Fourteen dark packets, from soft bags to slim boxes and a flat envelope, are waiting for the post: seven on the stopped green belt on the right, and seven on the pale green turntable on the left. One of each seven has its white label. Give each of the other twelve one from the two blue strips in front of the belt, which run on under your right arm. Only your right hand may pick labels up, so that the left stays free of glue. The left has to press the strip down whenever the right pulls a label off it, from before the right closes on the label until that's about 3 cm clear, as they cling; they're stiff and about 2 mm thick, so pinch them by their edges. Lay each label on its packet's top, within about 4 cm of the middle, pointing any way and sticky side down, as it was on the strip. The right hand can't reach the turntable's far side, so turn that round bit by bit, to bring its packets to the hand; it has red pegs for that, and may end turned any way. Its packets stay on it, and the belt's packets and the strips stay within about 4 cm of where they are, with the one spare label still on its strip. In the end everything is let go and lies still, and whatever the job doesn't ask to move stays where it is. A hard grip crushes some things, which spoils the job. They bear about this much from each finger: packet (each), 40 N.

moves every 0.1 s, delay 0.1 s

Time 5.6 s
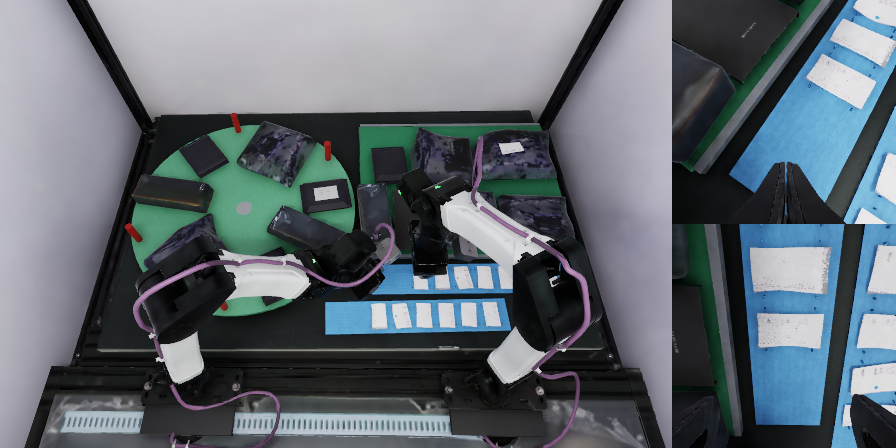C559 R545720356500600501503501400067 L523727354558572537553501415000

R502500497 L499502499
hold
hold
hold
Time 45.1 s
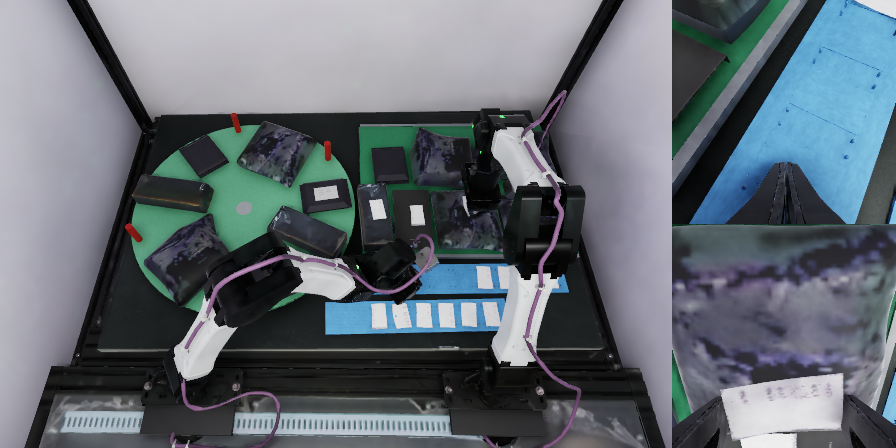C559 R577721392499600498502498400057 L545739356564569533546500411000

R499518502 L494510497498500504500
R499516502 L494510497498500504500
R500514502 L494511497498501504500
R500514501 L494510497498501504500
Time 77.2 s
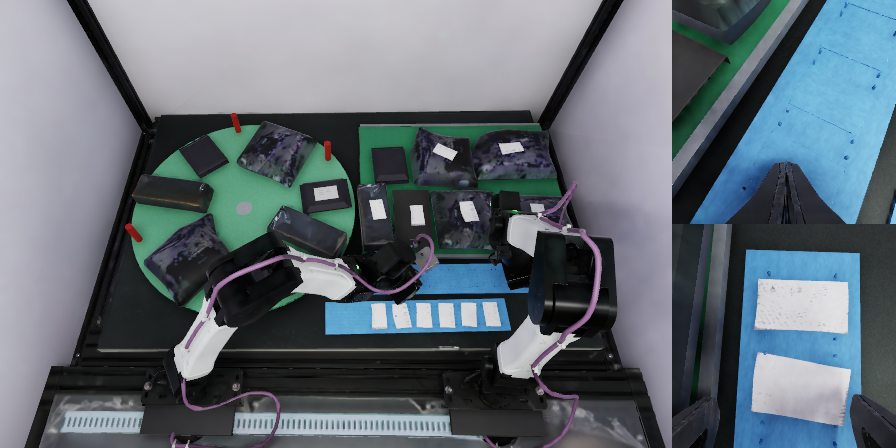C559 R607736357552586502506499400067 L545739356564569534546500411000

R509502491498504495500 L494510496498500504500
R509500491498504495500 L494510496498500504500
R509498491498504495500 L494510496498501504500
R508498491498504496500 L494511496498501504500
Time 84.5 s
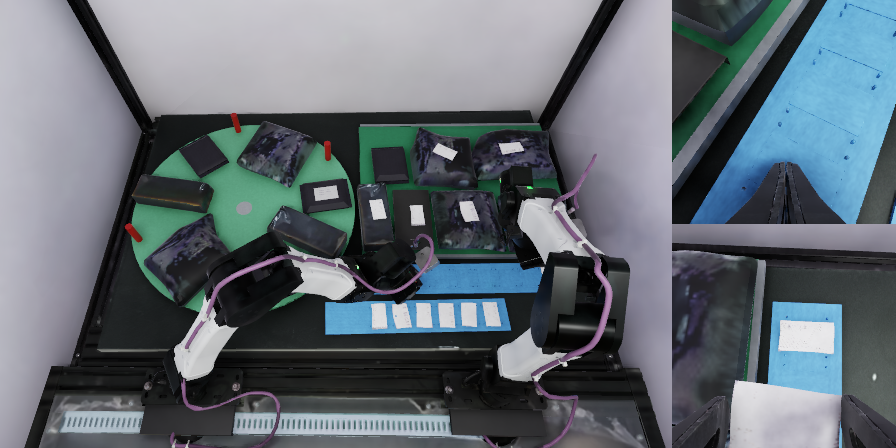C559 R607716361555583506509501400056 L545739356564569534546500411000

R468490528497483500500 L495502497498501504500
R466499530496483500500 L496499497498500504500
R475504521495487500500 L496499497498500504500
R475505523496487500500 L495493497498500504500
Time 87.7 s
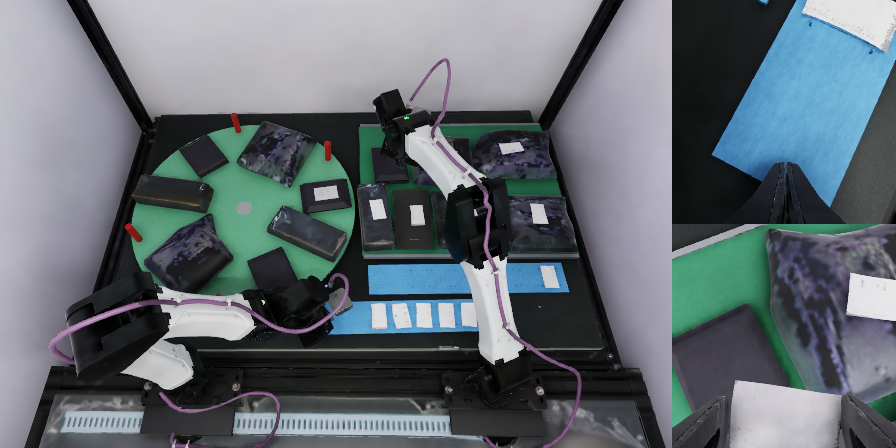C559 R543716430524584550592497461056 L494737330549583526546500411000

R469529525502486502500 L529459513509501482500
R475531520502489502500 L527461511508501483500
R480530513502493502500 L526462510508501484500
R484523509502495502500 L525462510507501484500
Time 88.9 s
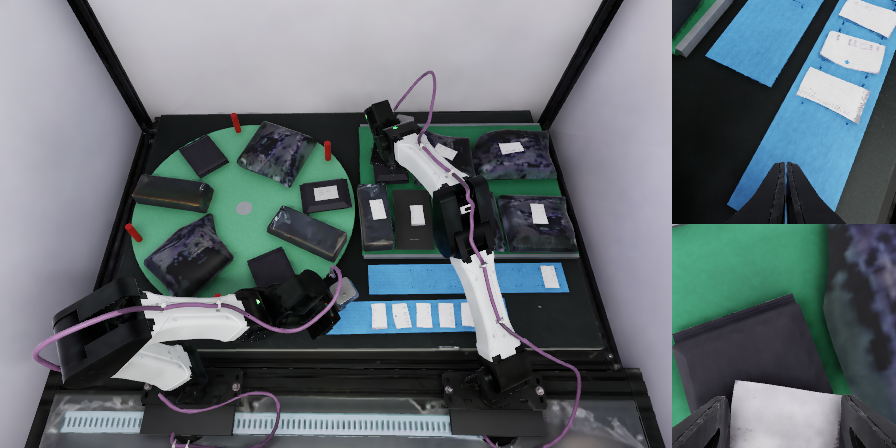C559 R536730436517584551596497473057 L501727333562571533546500411000

R493507501 L499503499
R497505500500499500518 L499503499
R500502500500500500518 L499503499
R501500501500500500514 L499503499
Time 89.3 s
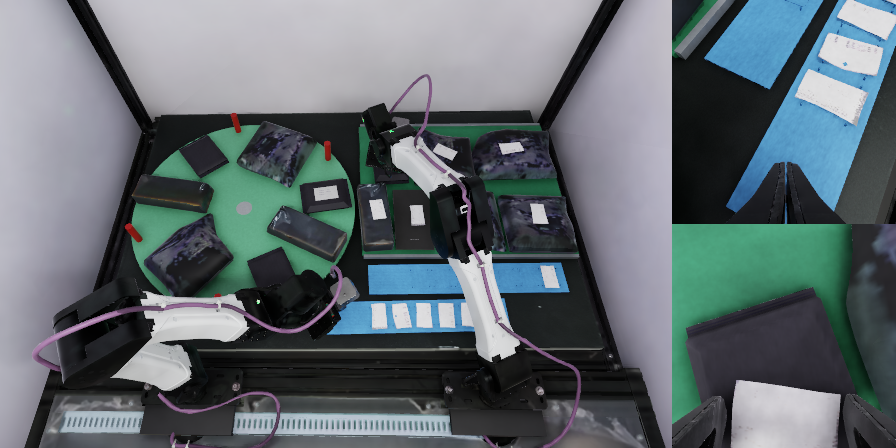C559 R534732436515584552597498475066 L501727333562571532546500411000

L498503499
L498503500
L498502500
R502484500501500500500 L498502500
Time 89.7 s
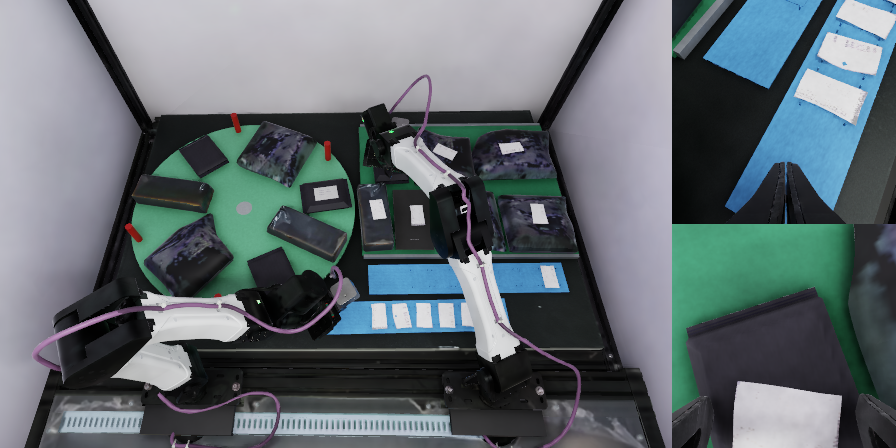C559 R534732436515584552597498475073 L501727333562571532546500411000

R502469500503500501500 L498502500
R501454500504500501500 L499502500
R501451501505500501500 L499502500
R498442494506498502500
R496440485506495502500
R492443470505489501494
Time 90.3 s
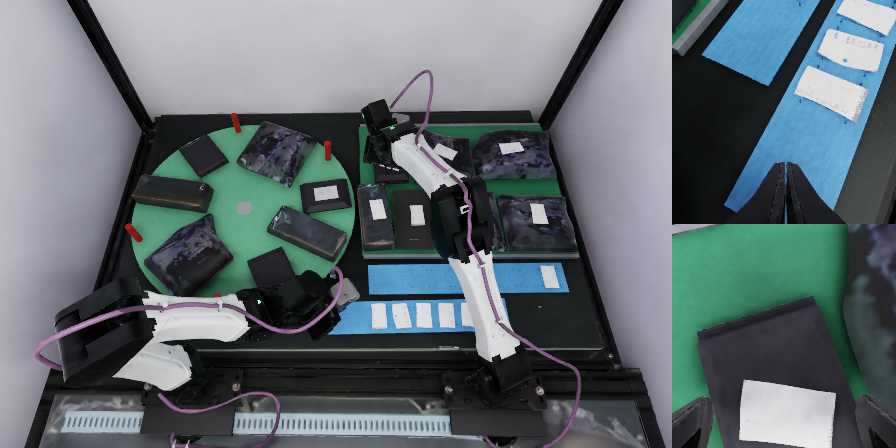C559 R534728436514584552597498476073 L501727333562572532546500411000

R486449462505484502494
R484459471506486502495
R481466474507484503500
R480471474508482503500
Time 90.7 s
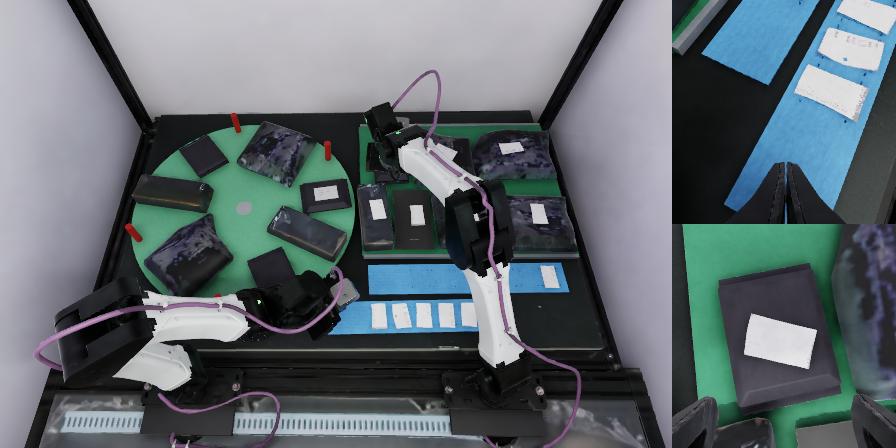C559 R532719424508585553599498488068 L501727333561572532546500411000

R483477470506482503500
R481473467507480503500
R477467469509479505500
R481470478508484505500
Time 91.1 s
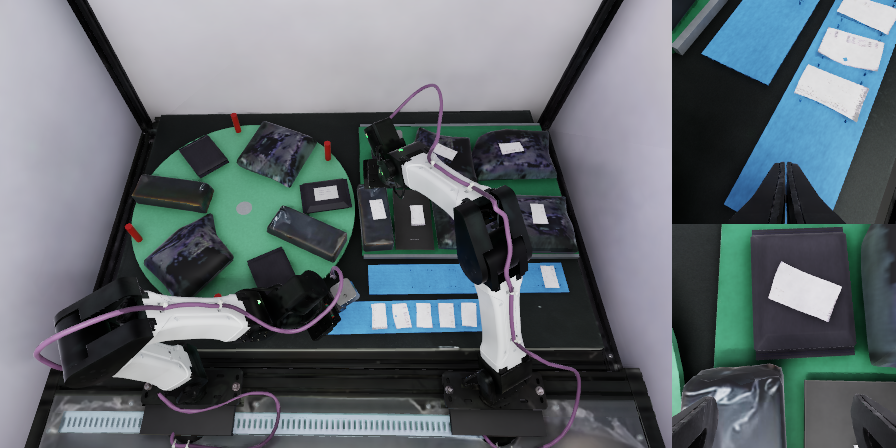C559 R529720413500585552600498505068 L501727333561572532546500411000

R480472476508482504500
R480475474507481504500
R484480473506483503500
R482478468506481504500
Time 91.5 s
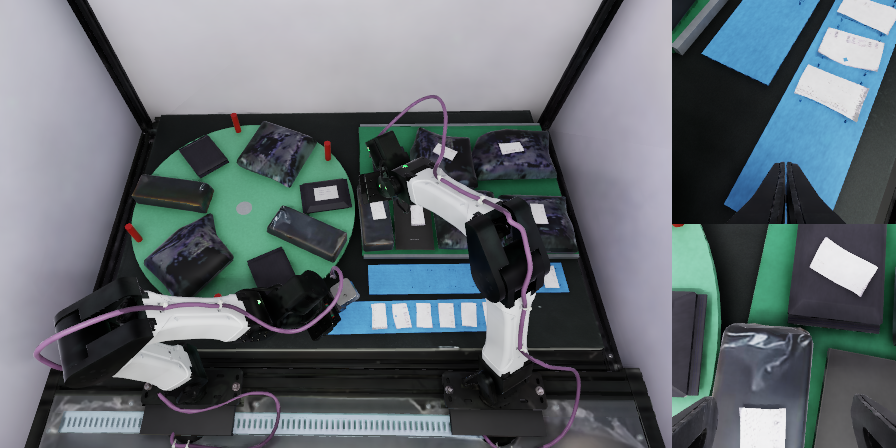C559 R525718404490584553598499521068 L501727333561572532546500411000

R479475468507480505500
R482478470506482504500
R480478467506480504500
R479479465506479504500
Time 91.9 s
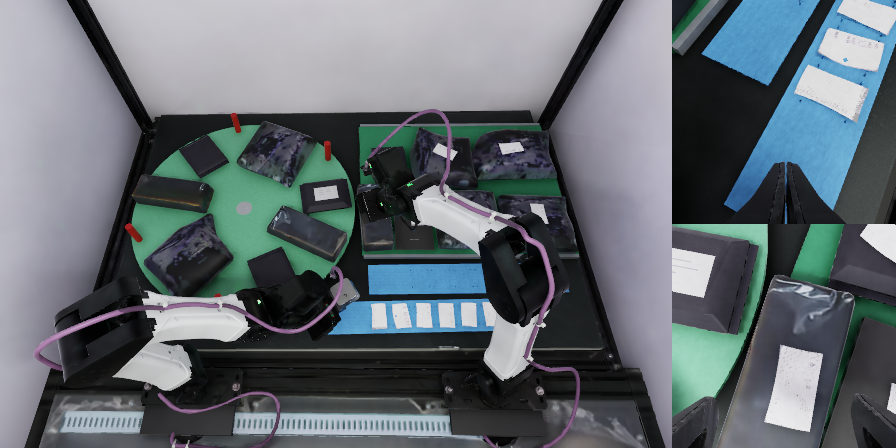C559 R521717393480584550593500538068 L501727333562572532546500411000

R482483466505481504500
R481482463505479504500
R481482462505478505500
R484484465505480504500
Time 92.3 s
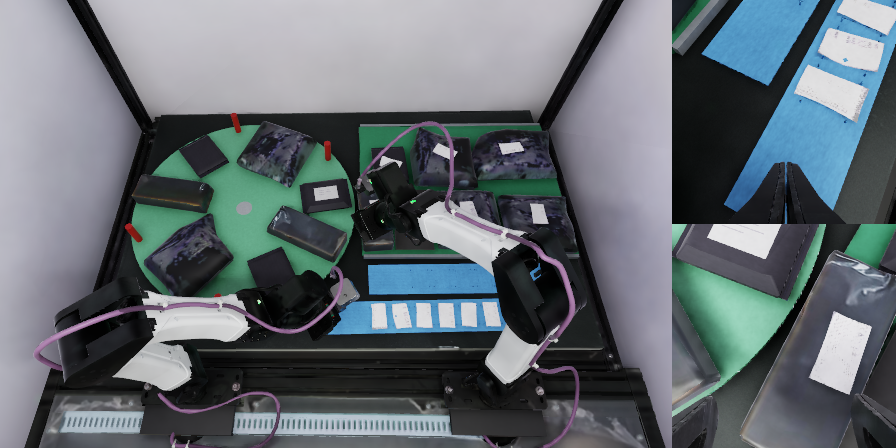C559 R517716382470583546584500554068 L501727333562572532546500411000

R485484462504479505500
R485484461504477505500
R487486465504480504500
R488486461504478504500
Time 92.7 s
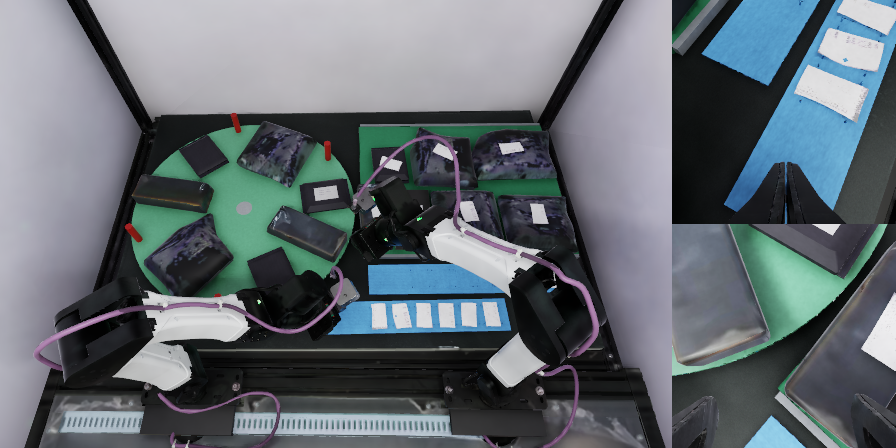C559 R514715372462583541574501568068 L501727333562572532546500411000

R490487458503477504500
R493489463502480504500
R498489460502478504500
R502491456501476503500
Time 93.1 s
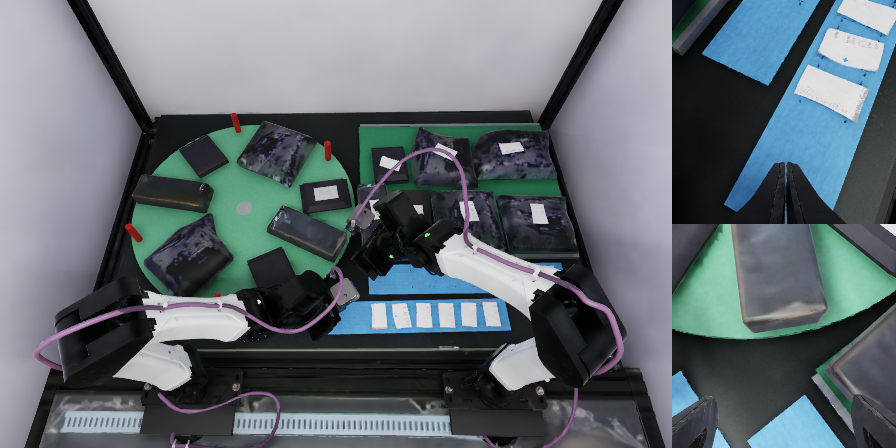C559 R512713360451581534557500582068 L501727333562572532546500411000

R504494460500480502500
R508496458500478502500
R512498456500476502500
R512500463499480502500
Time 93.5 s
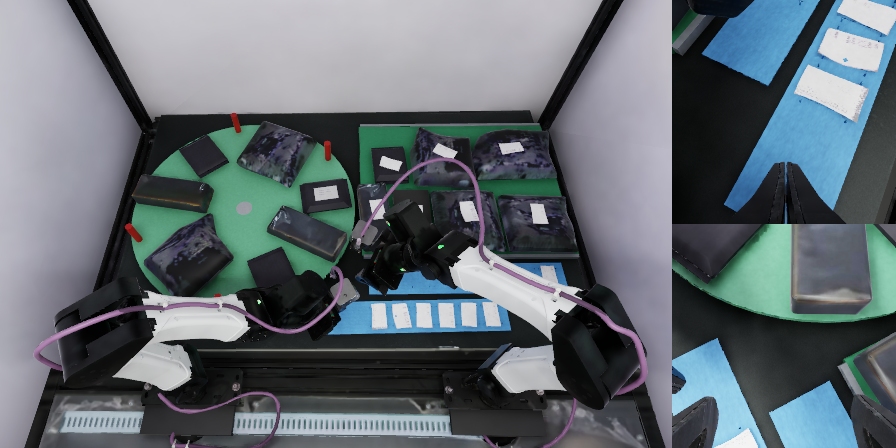C559 R513712350445580525541499591068 L501727333562572532546500411000

R514506462499478502500
R515513464499476502500
R514514469498480502500
R512521471498480502500
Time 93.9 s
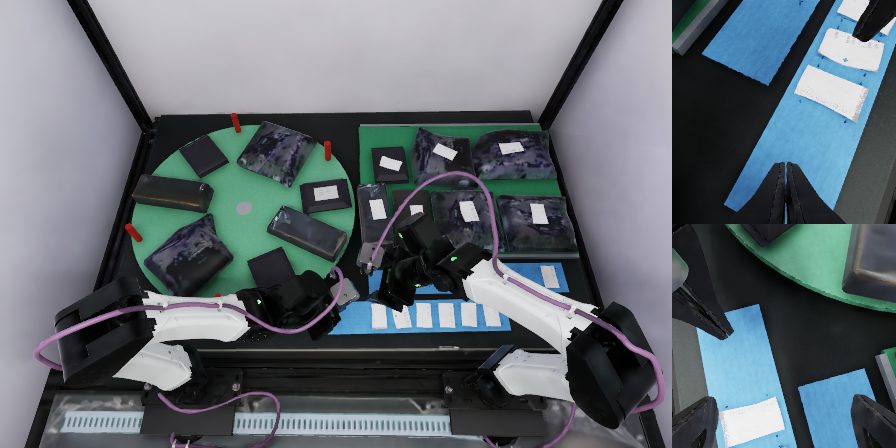C559 R517716341441580514521499598068 L501727333562572532546500411000

R508524476499480504500
R507530478499480504500
R504522484500485504500
R498517492501490505500
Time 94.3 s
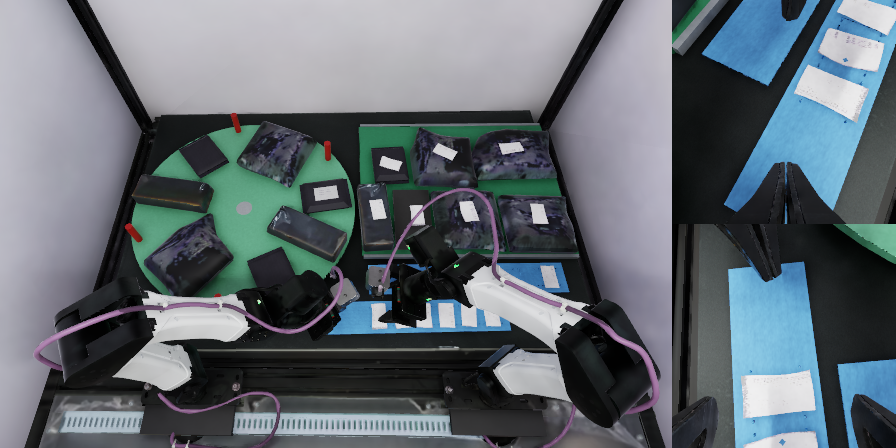C559 R522725333441581501504502600068 L501727333562572532546500411000

R495512497502494506500
R495514500501497506500
R497514499500498505500
R496509500500499505500
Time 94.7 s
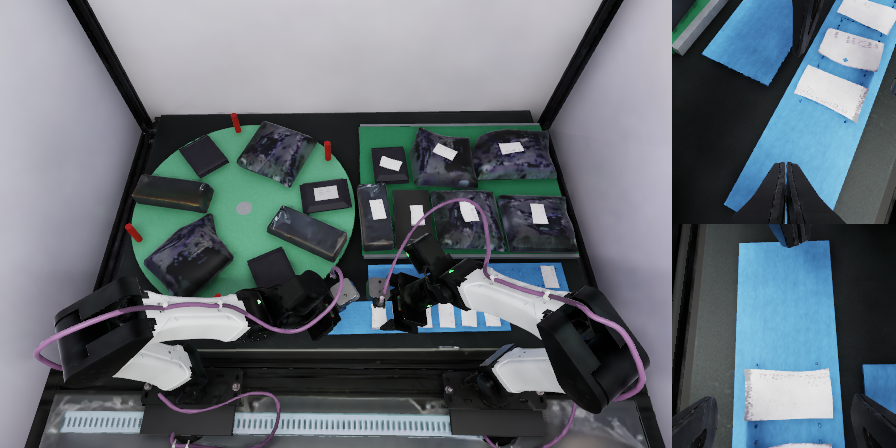C559 R522731332441581498498501600068 L501727333562572532546500411000

R496505501500499505500
R496504501500500505500
R497505500499500504500
R498506499499500504500
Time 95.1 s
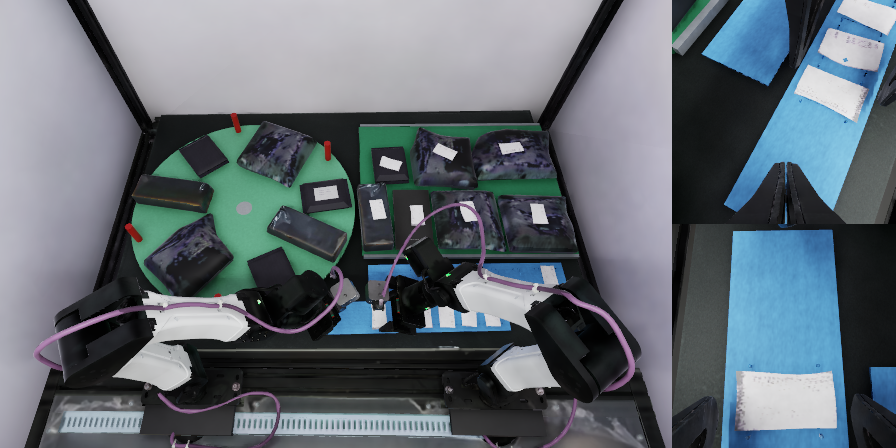C559 R522735332440580499498500600068 L501727333562572532546500411000

R498505499499500504500
R498503499499500504500
R498499499499500504500
R498497499498500504500
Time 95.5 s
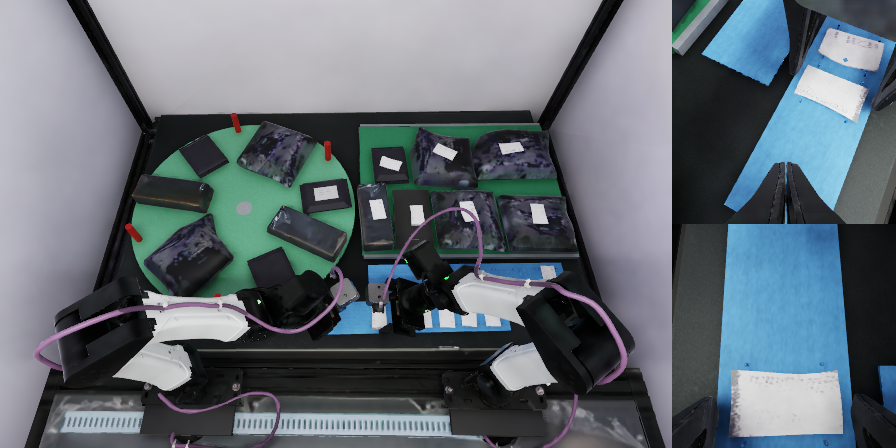C559 R522738332440580499498500600068 L501727333562572532546500411000

R499497498498500503500
R499497497498500503500
R499497497498500503500
R499497497498500503500
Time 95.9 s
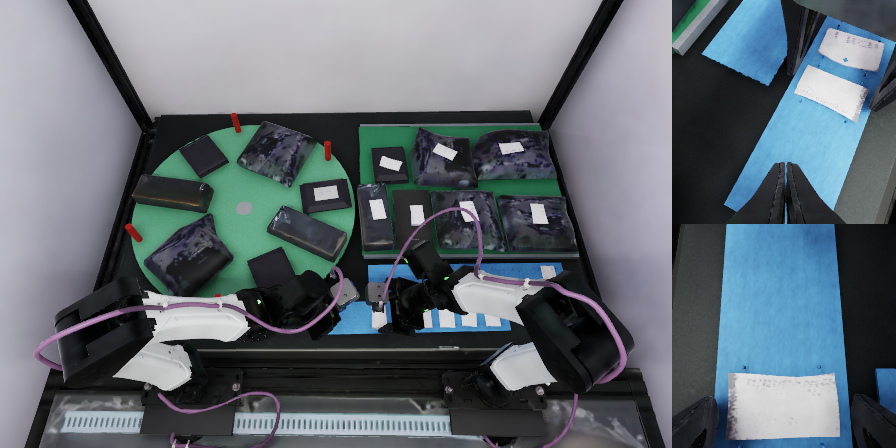C559 R521738332439579499498499600068 L501727333562572532546500411000

R500498498
R499498499
hold
hold
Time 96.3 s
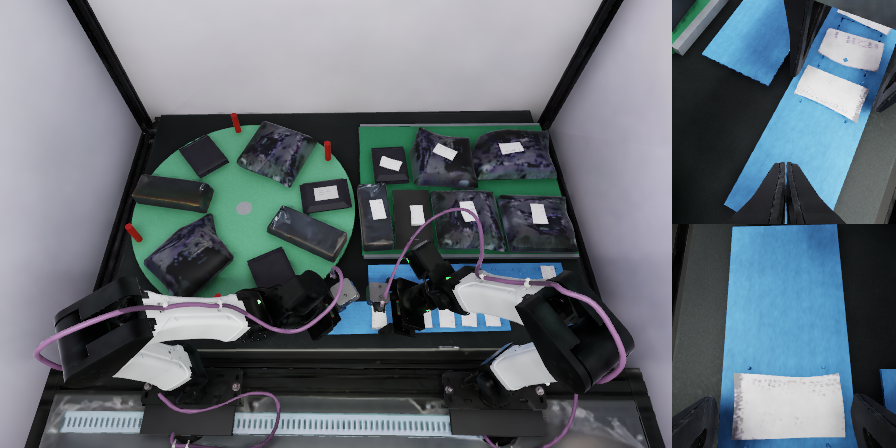C559 R521737332437578498498501600068 L501727333562572532546500411000

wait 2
R498498501 L499507500
R496496501 L500515500
R496496501 L500522500
R497497501 L498527499
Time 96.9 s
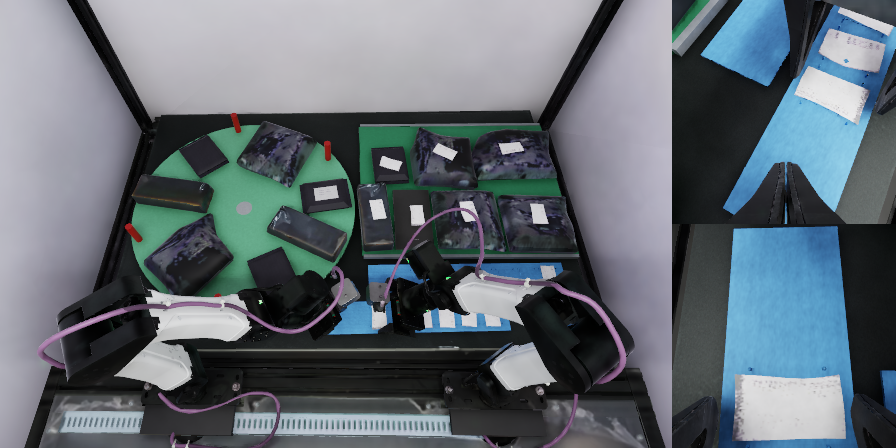C559 R521737332437578497497501600068 L501728333562572532546500411000

R498498502 L495529497
R498499502 L495527497
R498499502 L497519498
R498500502 L495515498
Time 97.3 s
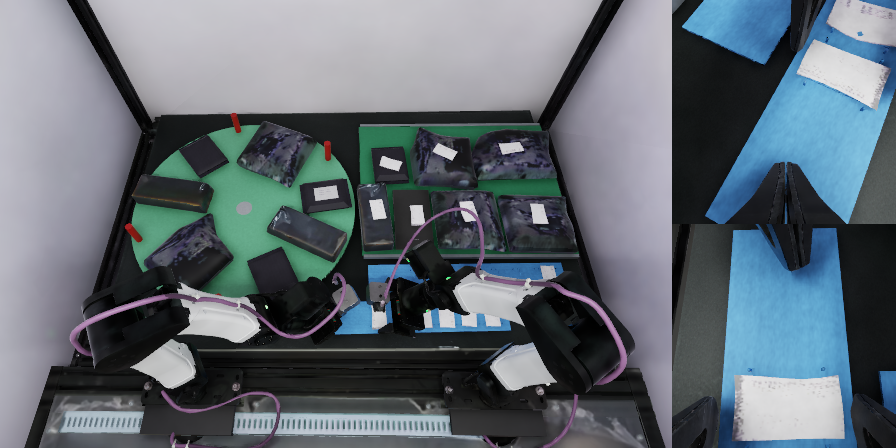C559 R521737332437578498498501600068 L501737333560573531546500411000

R498500502 L494511497
R498501502 L492513496
R498501501 L491515495
R498502501 L491513495
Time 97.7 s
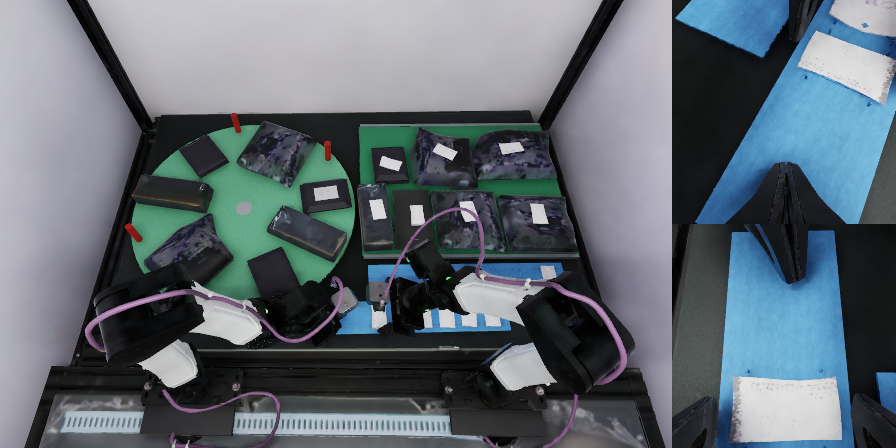C559 R521737332437577498498500600068 L502739333562571532546500411000

R499503500 L489513494
R499504500 L488513494498501503500
R499506500 L488513494498500504500
R500507499 L488513494498501504500
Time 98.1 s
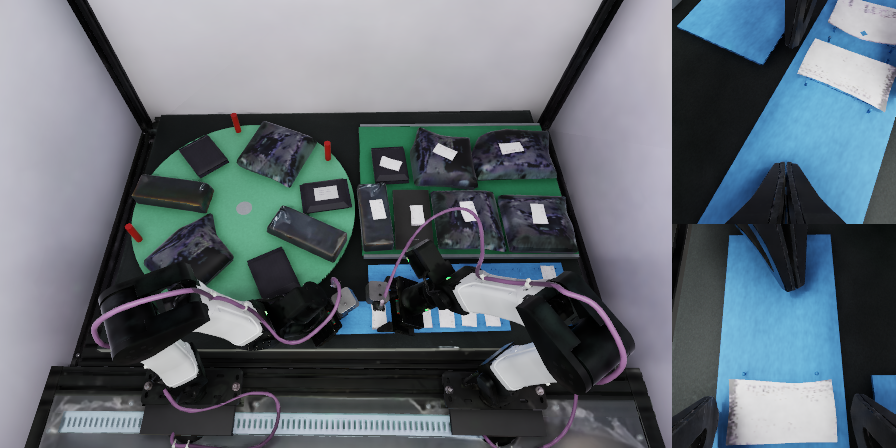C559 R520737333436577499498499600068 L502739333564569533546500411000

R500508498 L488513493498501504500
R500508498498500498500 L488513494498501504500
R500507499 L489513493497501505500
R500507499 L490513494497501505500
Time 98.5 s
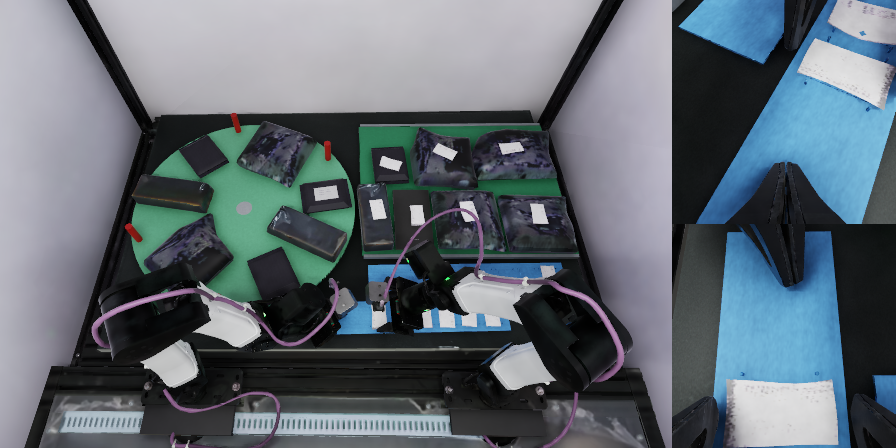C559 R520738333436577499498499600068 L502739333565568534546500411000

R500506499 L490512494497500506500
R499505499 L490512495497500506500
R500504499 L491511495497500506500
R500505498 L491511495497500505500
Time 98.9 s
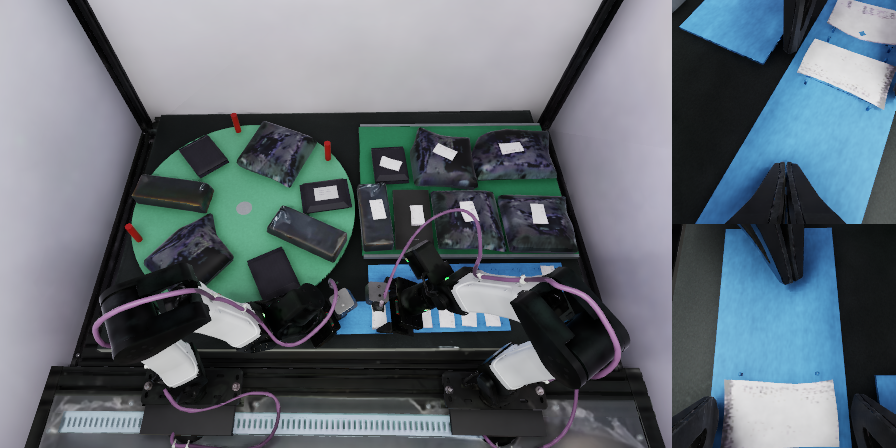C559 R520738333436577499498500600068 L502739333565568534546500411000

R500504498 L491511496498500505500
R500504498 L491511496498500505500
R500504498 L491510496498500505500
R500503499 L492510496498500505500
R500502499 L492510496498500505500
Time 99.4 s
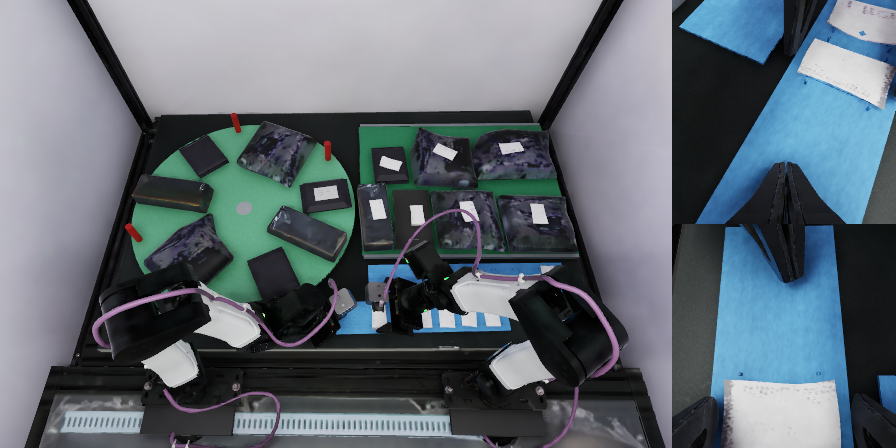C559 R520739333436577498498500600068 L502739333565568534546500411000

R501503499 L492510496498500505500
R501502499 L492510495497500505500
R502502499 L492510495497501505500
R502502499 L492510495497500505500
R502502499 L492510496498500505500
R502502499 L492510496498500505500
R502502499 L492510496498500505500
R502502499 L492510495497500505500
R502502499499501498484 L492510495497500505500
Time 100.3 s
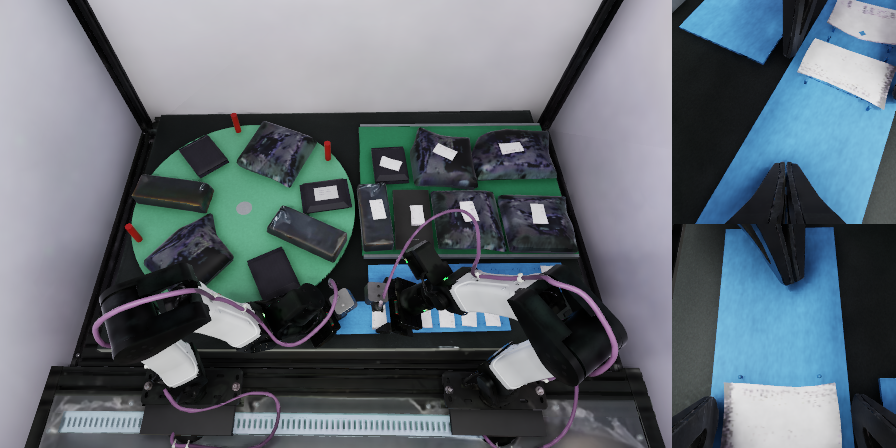C559 R520739333436577498497500600068 L502739333565568534546500411000

R502502499499501498483 L492510495497501505500
R502502499499500499488 L492510496498500505500
R502502500 L492510496498500505500
R502502500 L492510496498500505500
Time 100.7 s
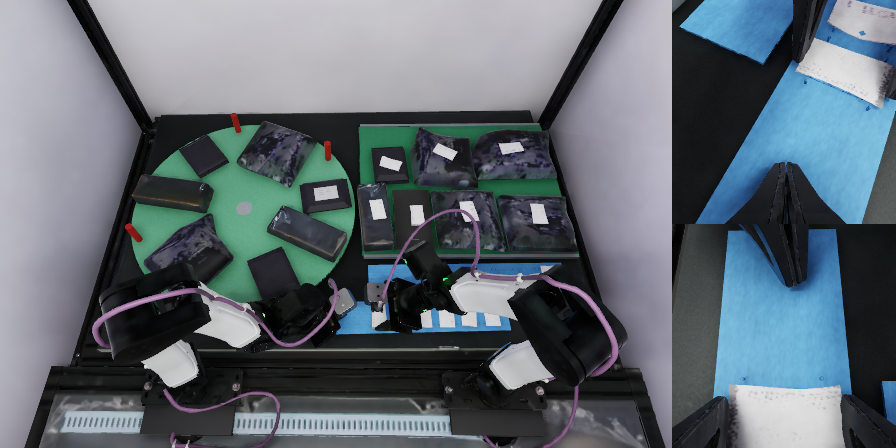C559 R520739332436577498497501600056 L502739333565568534546500411000

R503502500 L492510496497500505500
R502500500500500499506 L492510495497500505500
R502497499 L492510495497500505500
R502494500 L492510496498500505500
R502491500 L492510496498500505500
R502477500 L492510496498500505500
R502464500 L492510495498500505500
R500466501 L492510495497500505500
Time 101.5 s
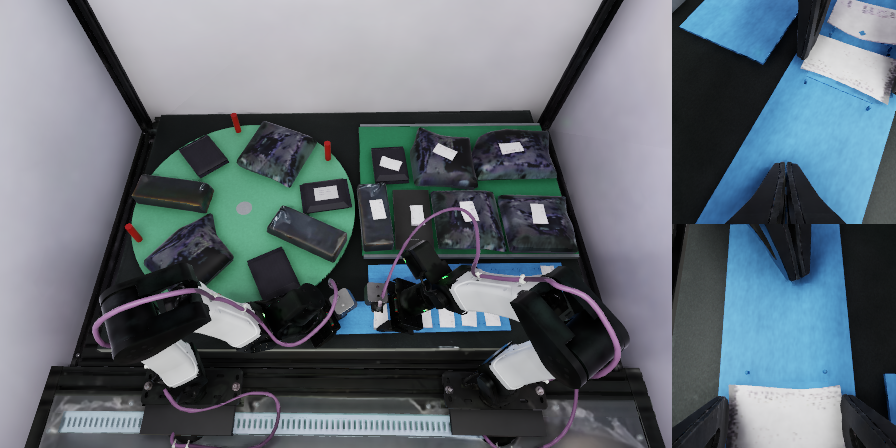C559 R521737332439579497498503600056 L502739333565568534546500411000

R497473503502499503500 L492510495497500505500
R497486502 L492510496497500505500
R498491502 L492510495497500505500
R495490505502499504500 L492510495498500505500
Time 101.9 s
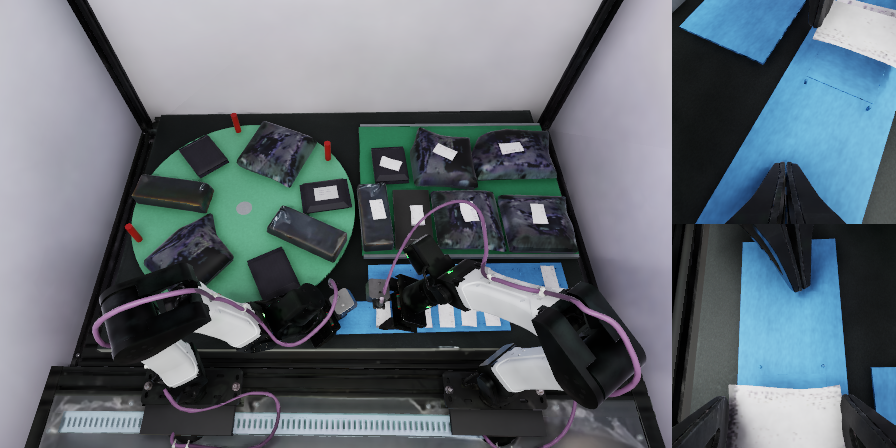C559 R522732331440580496498504600056 L502739333565568534546500411000

R494489506503499505500 L492510496498500505500
R493489507504499505500 L492510496498500505500
R494490505503499504500 L492510496497500505500
R494491504503499504500 L492510495497501505500
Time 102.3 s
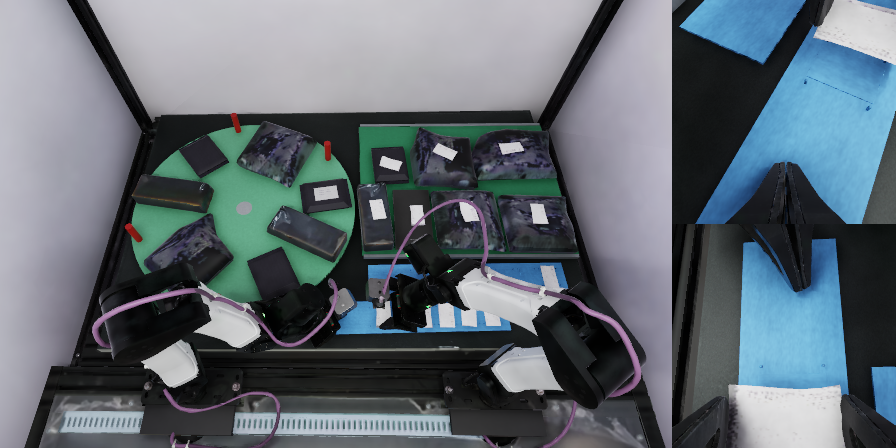C559 R521732331440580496498504600056 L502739333565568534546500411000

R495493503502499504500 L492510495497501505500
R497495501501499503500 L492510495498500505500
R498498500 L492510496498500505500
L492510496498500505500
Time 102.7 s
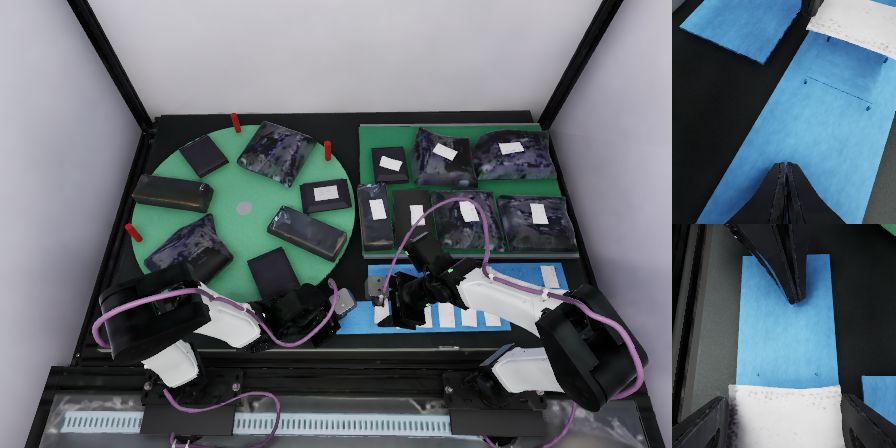C559 R520730332438578497497502600056 L502739333565568534546500411000

L492510496497500505500
L492510495497500505500
L492510495497500505500
L492510496498500505500
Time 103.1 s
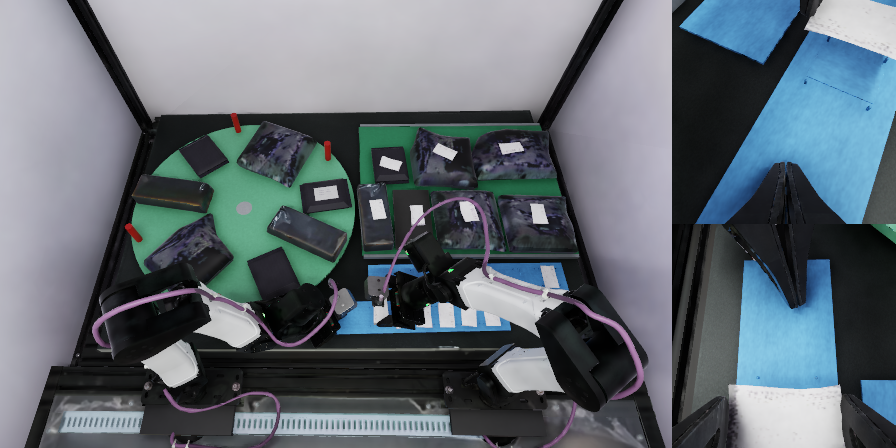C559 R520730332437578497496501600056 L502739333565568534546500411000

R499478504 L492510496498500505500
R498456508 L492510496498500505500
R495438517 L492510495497500505500
R496436521 L492510495497501505500
R499461523494501496500 L492510495497501505500
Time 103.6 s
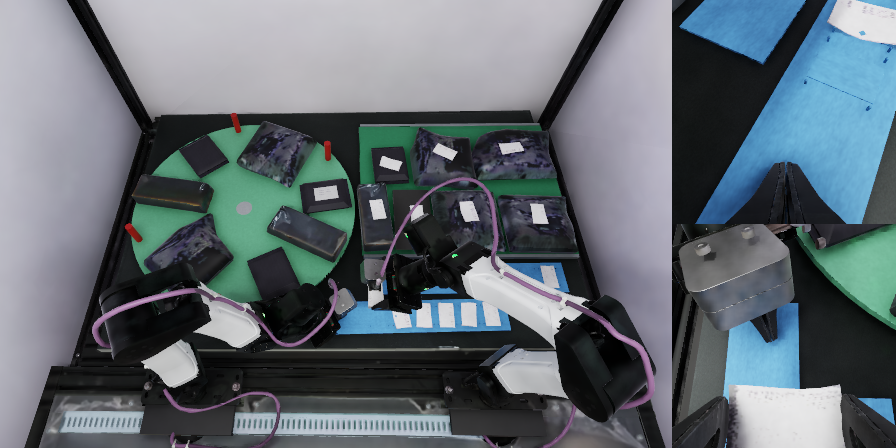C559 R516714338434575502496494600056 L502739333565568534546500411000

R500485523490500493500 L492510496498500505500
R500502524489500493500 L492510496498500505500
R494508526490500493500 L492510496498500505500
R489507529493500496500 L492510495498500505500
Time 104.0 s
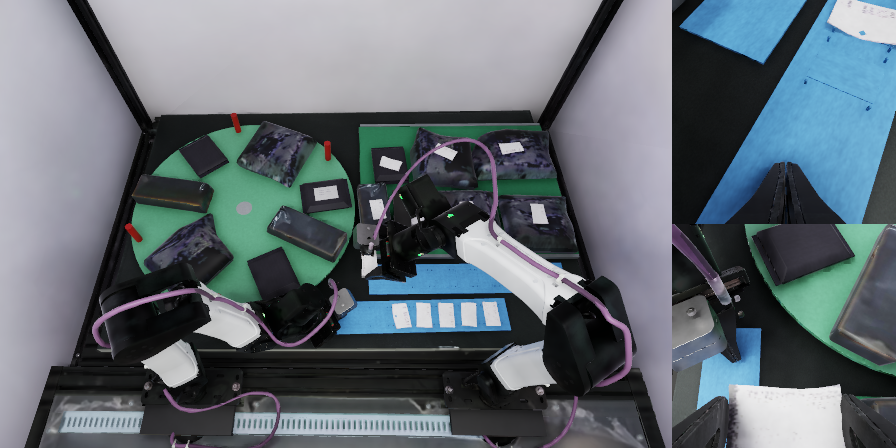C559 R513704349435576501497496600056 L502739333565568534546500411000

R485506528495500497500 L492510495497500505500
R477508521495500497500 L492510495497500505500
R470508515495500497500 L492510496497500505500
R469507509496500497500 L492510495497500505500
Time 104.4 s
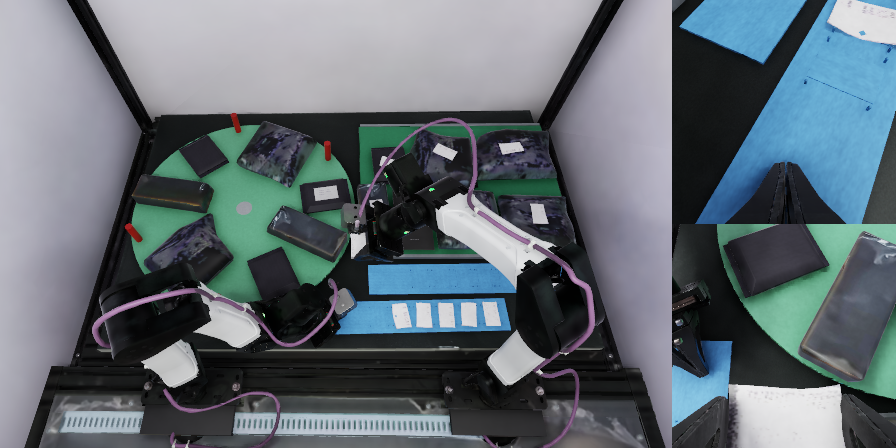C559 R507704359436576499496498600056 L502739333565568534546500411000

R463508502496501497500 L492510495498500505500
R461509499496503497500 L492510496498500505500
R458509499497504496500 L492510496498500505500
R456510499498505496500 L492510496497500505500
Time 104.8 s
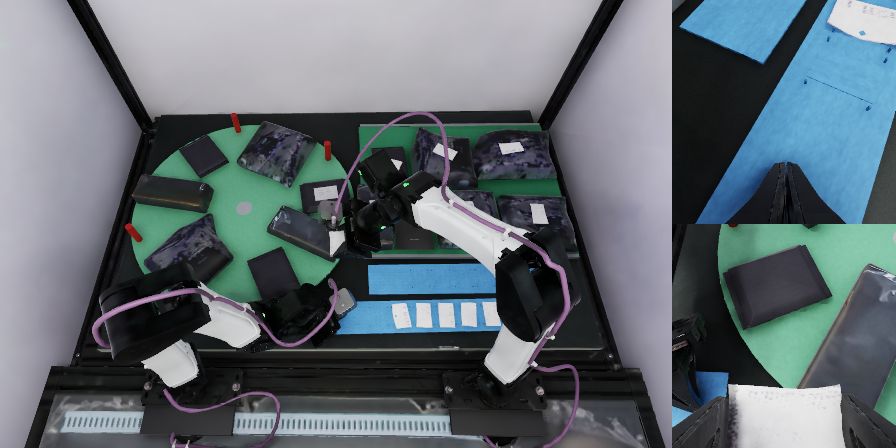C559 R495704359435576495492500600056 L502739333565568534546500411000

R456511500499506496500 L492510495497501505500
R456511499499506496500 L492510495497501505500
R469511502499506496500 L492510496498500505500
R470516502499506496500 L492510496498500505500
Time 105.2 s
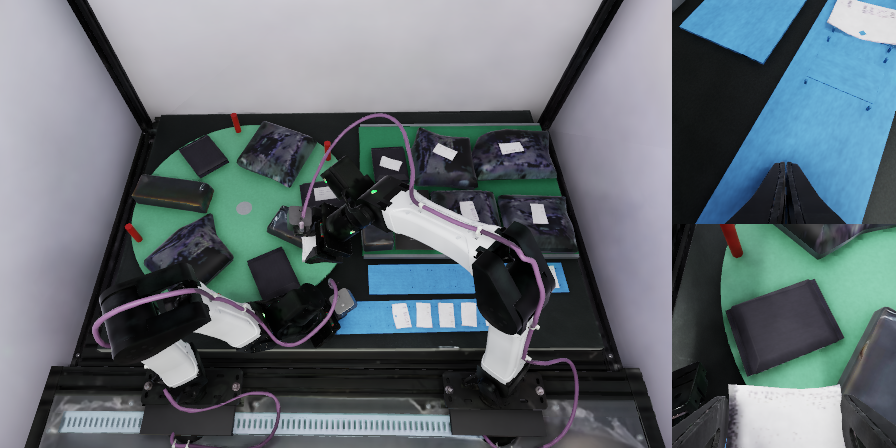C559 R483704357435576494491500600056 L502739333565568534546500411000

R470523502499507496500 L492510496498500505500
R463528500500506496500 L492510496498500505500
R470525500500505497500 L492510496498500505500
R474529501500505497500 L492510495497500505500
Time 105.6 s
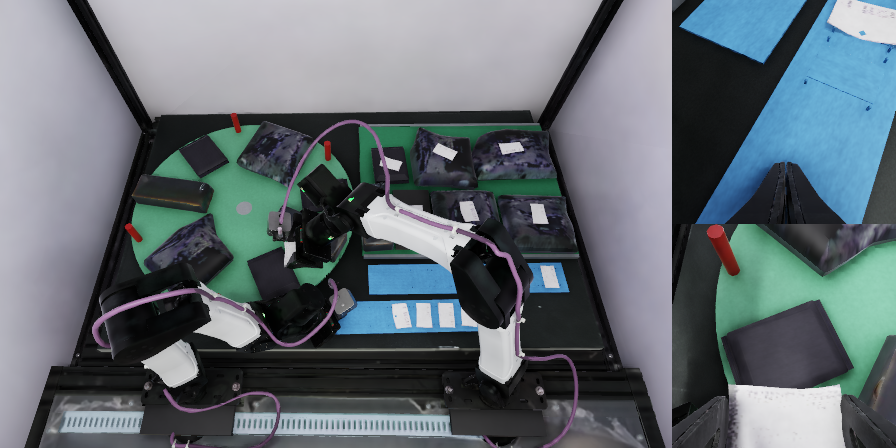C559 R472709355436577494492502600056 L502739333565568534546500411000

R477533505501506498500 L492510495497501505500
R474541505501506498500 L492510495497501505500
R479538505501506498500 L492510495498500505500
R485535502501504498500 L492510496498500505500
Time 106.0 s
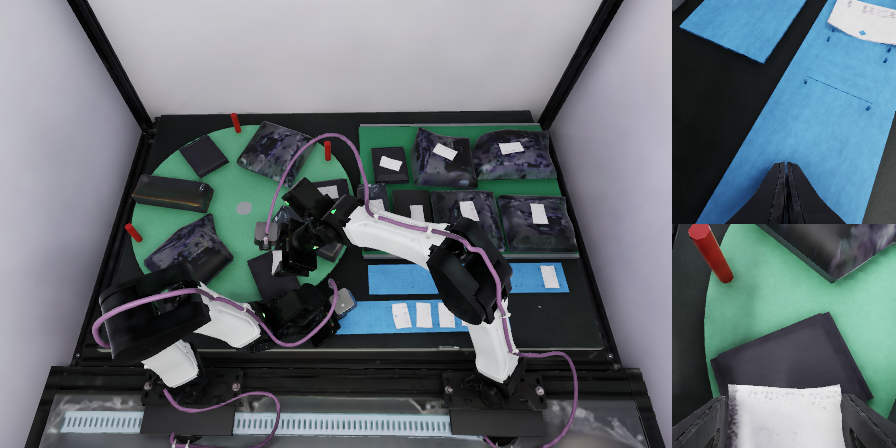C559 R465717354437577494493502600056 L502739333565568534546500411000

R493530504502504498500 L492510496498500505500
R498528505502505498500 L492510496497500505500
R502533503501505497500 L492510495497501505500
R503530502500504496500 L492510495497500505500
